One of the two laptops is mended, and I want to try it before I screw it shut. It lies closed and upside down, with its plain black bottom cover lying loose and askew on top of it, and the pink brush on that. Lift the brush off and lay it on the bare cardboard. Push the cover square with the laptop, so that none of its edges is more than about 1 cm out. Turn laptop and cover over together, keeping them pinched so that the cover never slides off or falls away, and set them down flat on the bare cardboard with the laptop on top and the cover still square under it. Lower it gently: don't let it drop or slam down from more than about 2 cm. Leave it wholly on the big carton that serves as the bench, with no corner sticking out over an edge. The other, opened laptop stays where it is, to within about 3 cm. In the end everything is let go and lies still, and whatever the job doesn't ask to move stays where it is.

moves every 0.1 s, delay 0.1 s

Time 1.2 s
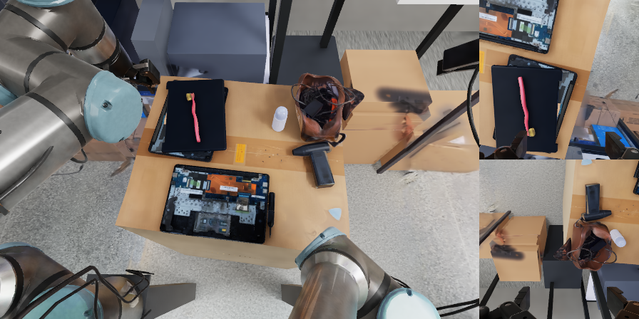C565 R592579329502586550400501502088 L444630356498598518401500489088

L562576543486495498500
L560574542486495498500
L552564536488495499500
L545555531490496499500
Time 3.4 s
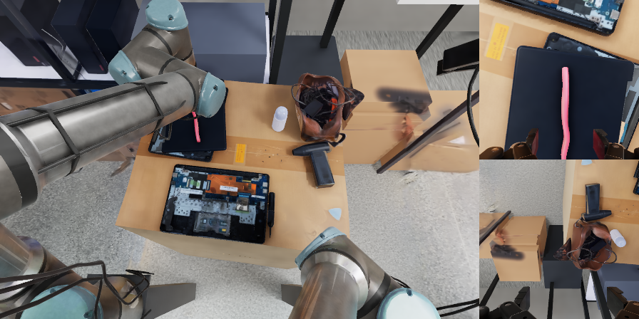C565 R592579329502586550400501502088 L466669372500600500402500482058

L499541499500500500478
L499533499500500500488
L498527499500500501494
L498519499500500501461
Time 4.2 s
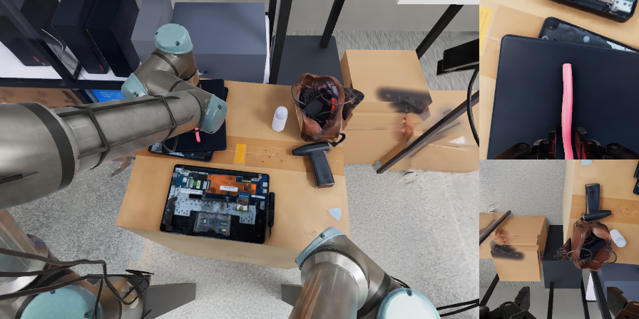C565 R592579329502586550400501502088 L466681372500600501402500482010

L499502499499500500491
L499502499499500500492
L499502499500500500492
L499501499
L499501499
L499501499
L499501499
L499501499
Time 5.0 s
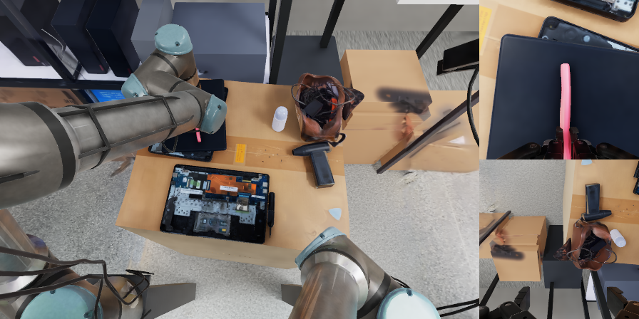C565 R592579329502586550400501502088 L466681372500600501402501482009

L499501499
L499501499
L499501499
L499492499
L499483499
L499474499
L500466500
L500472500
L500480500
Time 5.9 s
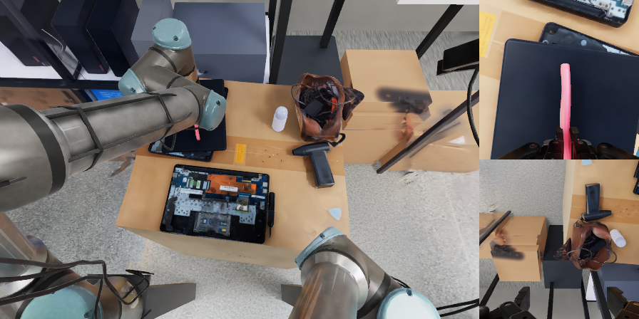C565 R592579329502586550400501502088 L466676371500600500402500482009

L500488500
L500493500
L500496500
L500497500
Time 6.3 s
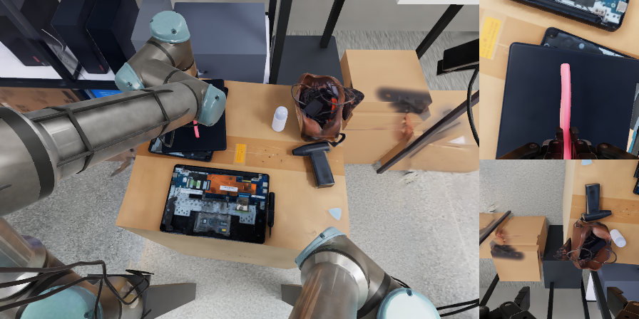C565 R592579329502586550400501502088 L466673371500600500402500482009

hold
hold
hold
hold
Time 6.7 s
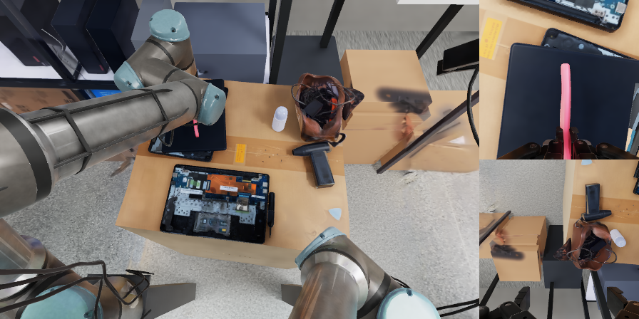C565 R592579329502586550400501502088 L466672371500600500402500482009

hold
L512501504499501500492
L525501507499502500492
L548502513499504500492
L566502517499506500492
L582502521500507500492
L593502524500508500492
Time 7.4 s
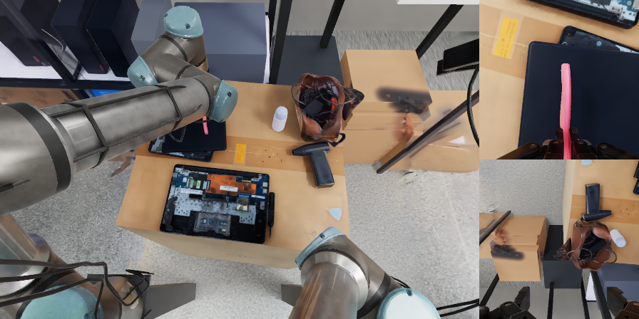C565 R592579329502586550400501502088 L478672375500600500401500486009

L596504524500508500492
L597506524500508500492
L576519519500507501492
L556531514500505501492
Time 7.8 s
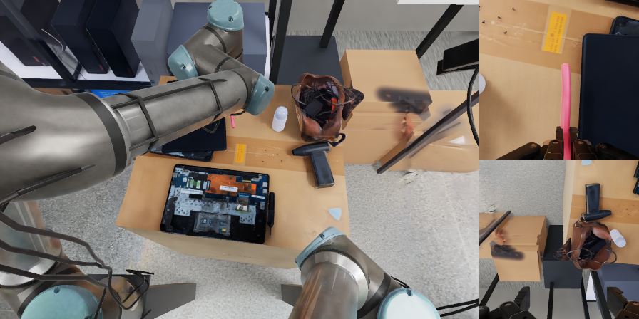C565 R592579329502586550400501502088 L501673381500600500400500492009

L535537508500503501492
L519539504
L510534502
L505530501
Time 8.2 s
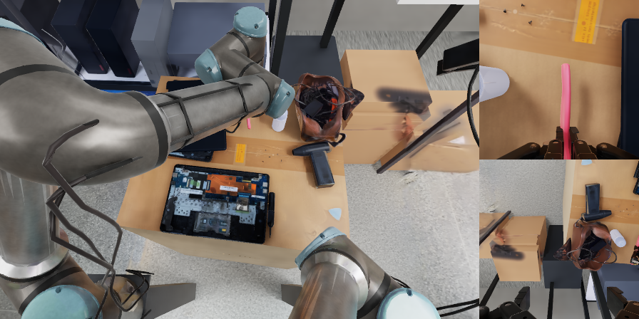C565 R592579329502586550400501502088 L509681383500600500400500495009

L502521500499500500523
L500515499499500500523
L499509499499500500523
L499506499499500500523
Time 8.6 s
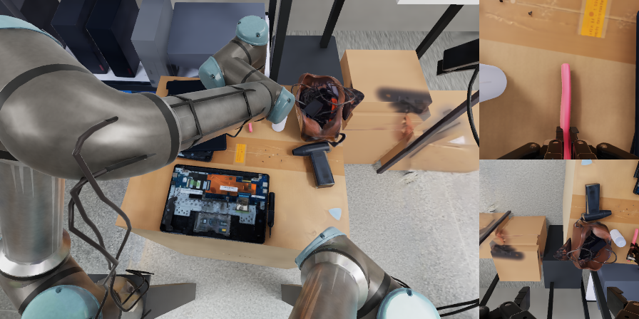C565 R592579329502586550400501502088 L510686383500600500400500495016

L499504499500500500516
L499503499
L499503500
L499502500
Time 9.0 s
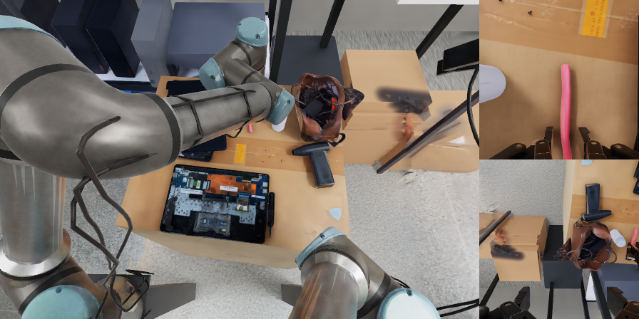C565 R592579329502586550400501502088 L510686383500600500400500495032

hold
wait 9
L500488500
L500476500
L495461508
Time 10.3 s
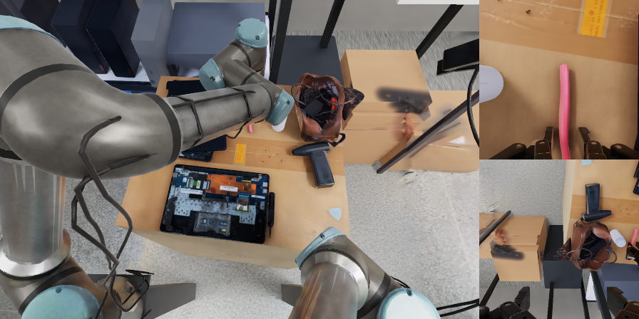C565 R592579329502586550400501502088 L509686382500600500400500495032

L490450516
L476455535500500500489
L464462551500500500489
L454470565500500500480
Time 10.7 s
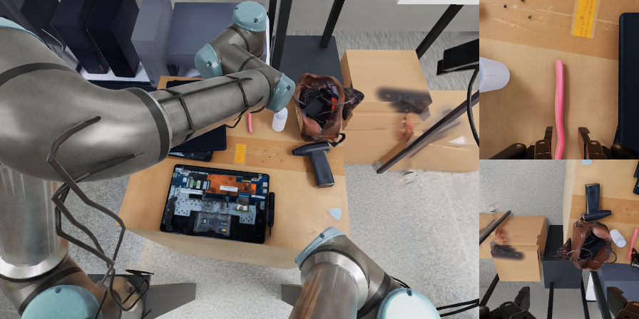C565 R592579329502586550400501502088 L506675388500600500400500495032

L447477573500500500480
L445482575500500500480
L444484576500500500483
L451486567500499500485
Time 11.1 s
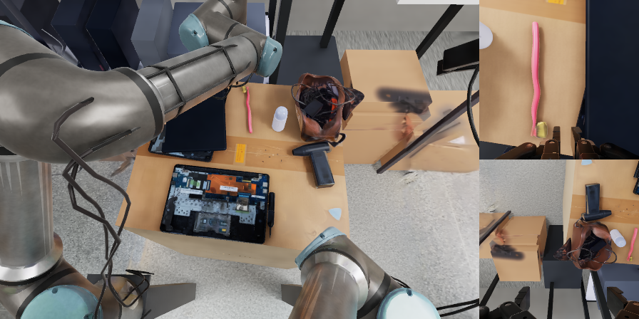C565 R592579329502586550400501502088 L494670405500600500400500495012

L457489558500499500488
L470492540500499500493
L481496525
L489498514
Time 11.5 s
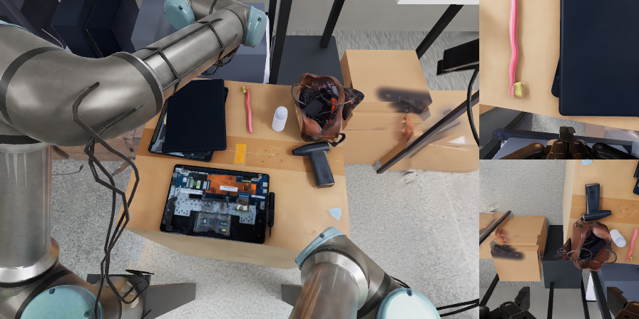C565 R592579329502586550400501502088 L485667418500600500400500494000

L495500507
L497500503
hold
hold
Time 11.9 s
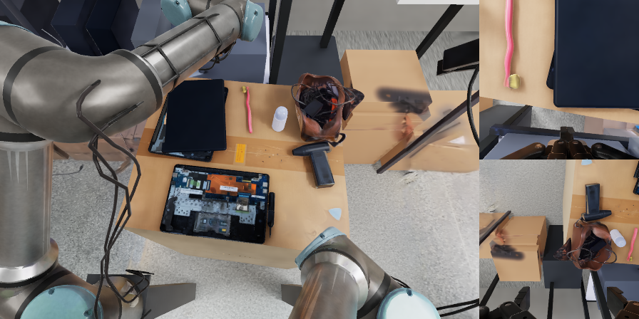C565 R592579329502586550400501502088 L483667420500600500400500494000

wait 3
L501513500
L502525500500501500500
L502539500
L502549500
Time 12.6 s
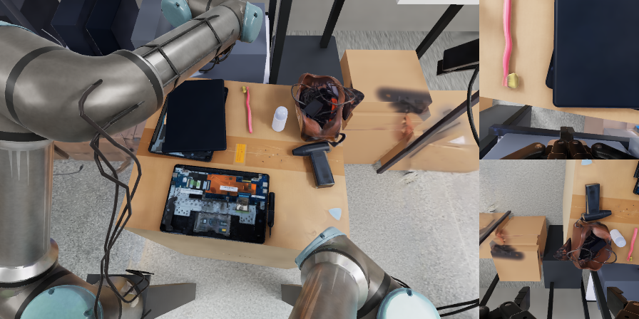C565 R592579329502586550400501502088 L483670420500600500400500494000

L501549500
L501546499
L501537497
L501530496
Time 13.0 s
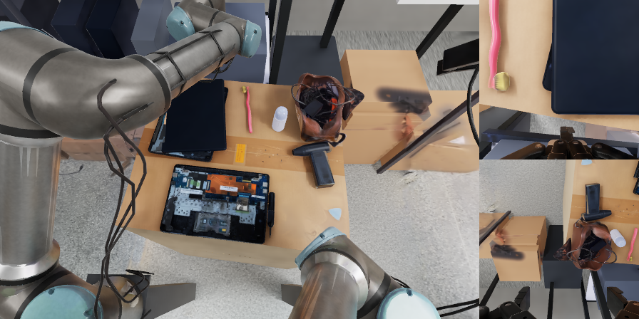C565 R592579329502586550400501502088 L483681420500600500400500494000

L503520492500502500500
L506512489
L510507486500504500500
L513503485500505500500
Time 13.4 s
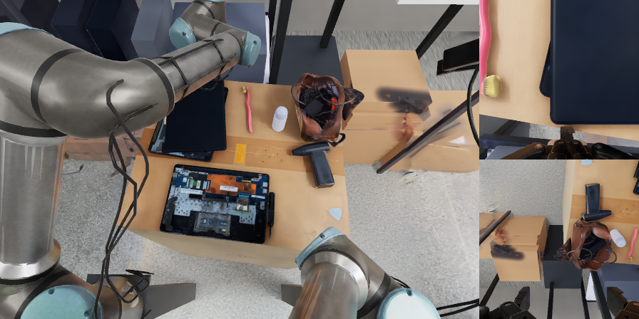C565 R592579329502586550400501502088 L484687418500600500400500496000

L515499485500506499500
L516498484500507499500
L516498485500507500500
L515498486500507500500
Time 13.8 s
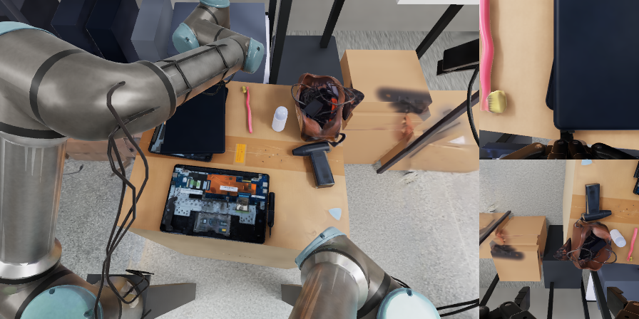C565 R592579329502586550400501502088 L487687415500600500400500501000

L513498488500506500500
L511498490500505500500
L508498493500503500500
L506498496
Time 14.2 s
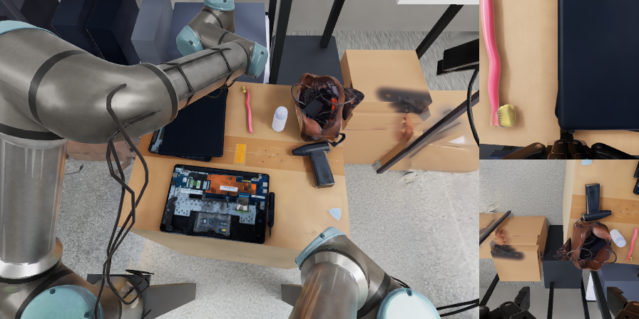C565 R592579329502586550400501502088 L490687412500600499400500505000

L504489501
L503479505
L503463505500499500500
L503449504501498499500
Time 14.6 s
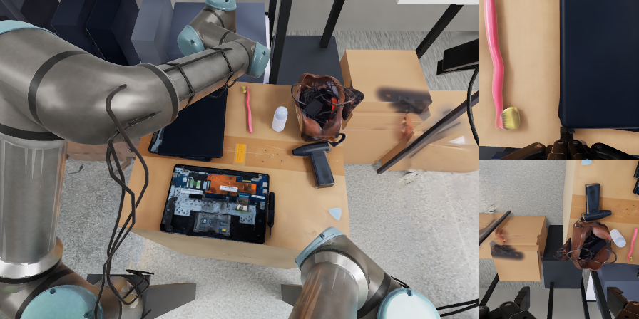C565 R592579329502586550400501502088 L490685412499600499400499506000

L504455487501487499514
L504465471501476500513
L506477450501463500528
L508488433500453500528
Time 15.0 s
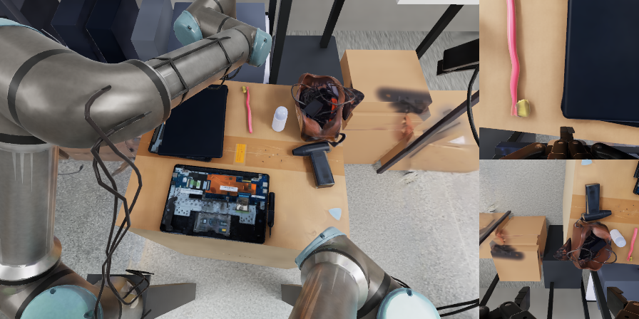C565 R592579329502586550400501502088 L491675408500600500400500493009

L509493422500444500536
L510495414500439500532
L510496410500436500539
L510497408500435500534
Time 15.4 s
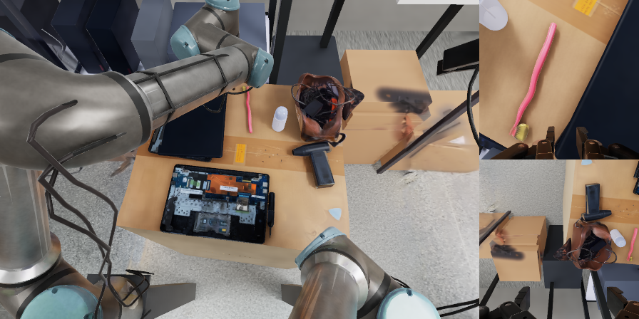C565 R592579329502586550400501502088 L493673390499600499414499449039

L509498413501439500536
L508498418501442500529
L507498428501450500527
L506498437501456500521
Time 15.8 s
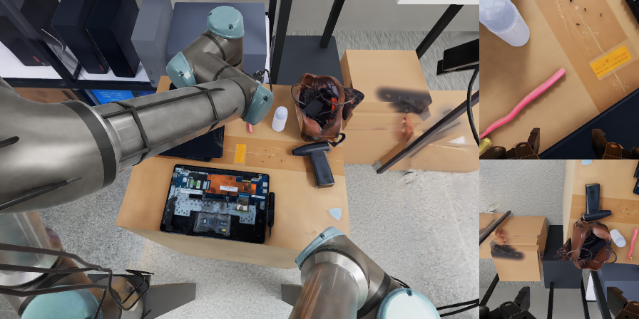C565 R592579329502586550400501502088 L495673369499600500450499414070

L505498449500464499517
L504499459500471499513
L503499472500480499508
L502499483500488500505
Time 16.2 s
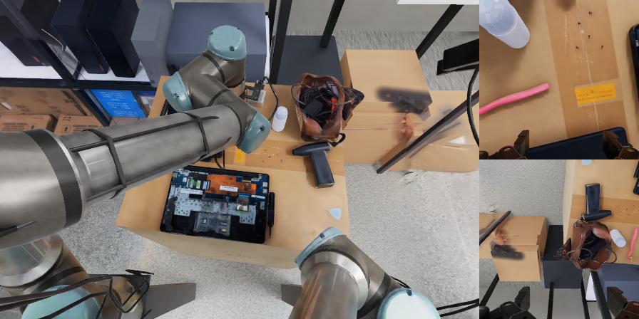C565 R592579329502586550400501502088 L496673358500600500477500403086

L502499490500494500500
L501499495
L501499497
L500499498
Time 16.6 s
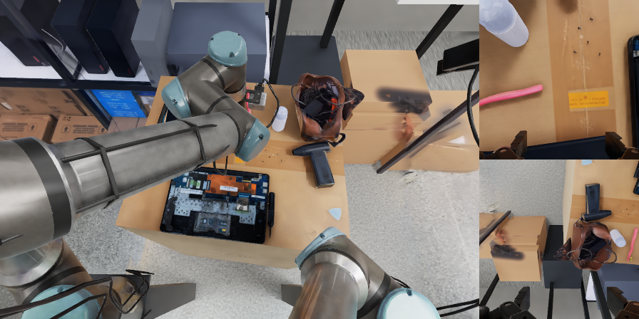C565 R592579329502586550400501502088 L496673355500600500482500402088

L500499499
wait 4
L500513498
L500526495
L501539494
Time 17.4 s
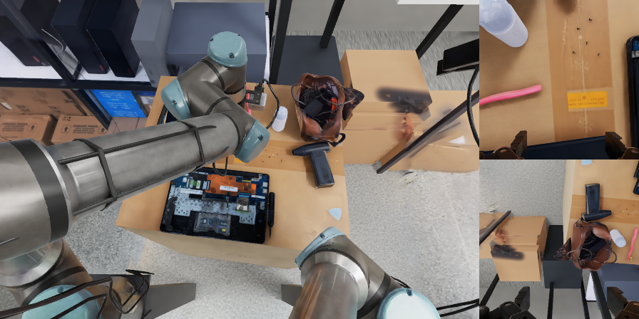C565 R592579329502586550400501502088 L496673355500600500482500402088

L500549493
L500547495
L500542496
L496531498
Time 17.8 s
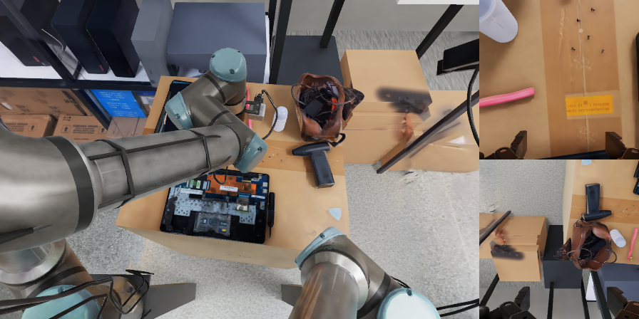C565 R592579329502586550400501502088 L496684353500600500482500402088

L493521500
L488513500
L484508500
L481505499
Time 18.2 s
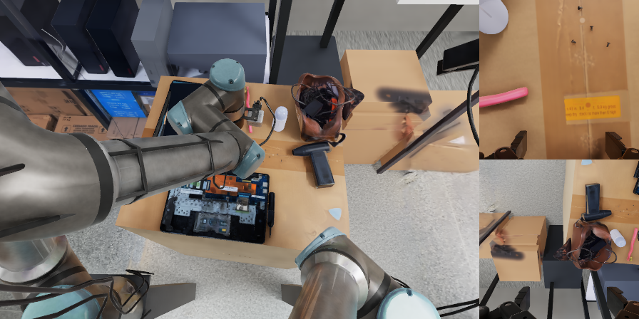C565 R592579329502586550400501502088 L495689353500600500482500402088

L480503498
L479501497
L479500497
L482500497
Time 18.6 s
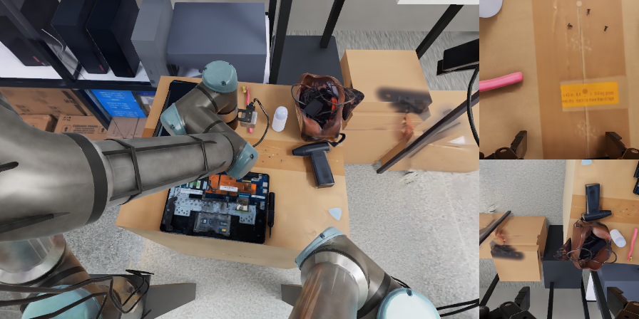C565 R592579329502586550400501502088 L490689353500600500482500402088

L484500498
L487500499
L489500499
L492500500
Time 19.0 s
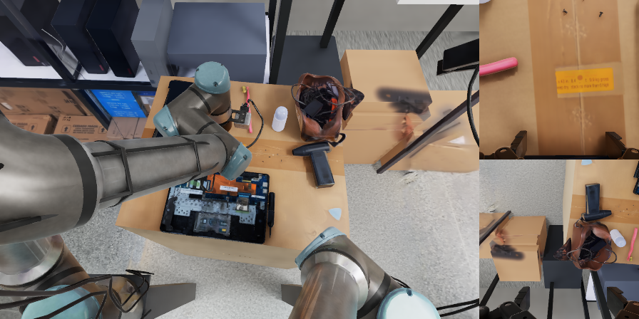C565 R592579329502586550400501502088 L487689352500600500482500402088

L495500500
L502500503
L508499505
L511500519
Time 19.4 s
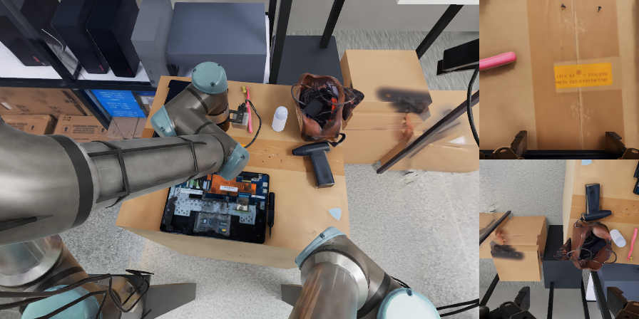C565 R592579329502586550400501502088 L486689352500600500482500402088

L513501532
L513502542
L511502548
L507502538
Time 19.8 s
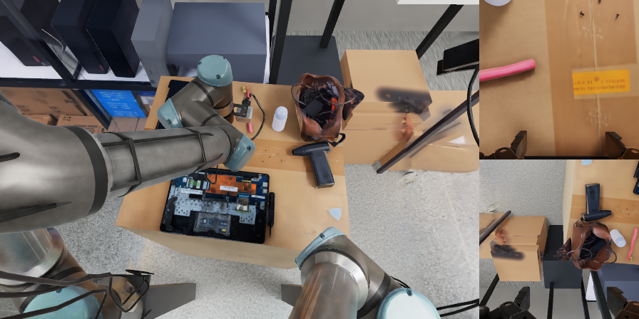C565 R592579329502586550400501502088 L489689360500600500482500402088

L504501527
L502501516
L500501508
L500501504
